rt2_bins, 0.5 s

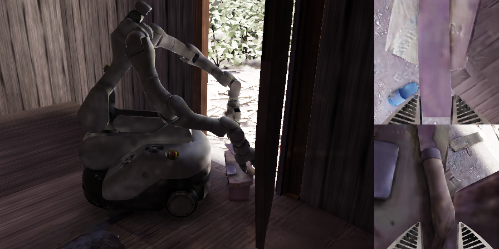R 550 -81 65, 36 43 -83, 91 3 41, 45. L 503 328 90, 1 5 -100, -99 -14 -1, 41. Base. Camera 200 -1720 914, 1 94 -34, 100 -1 0

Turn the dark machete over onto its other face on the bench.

0 132 128 130 128 143 126 144 126 127 134 128 126 131 152 128 128 128
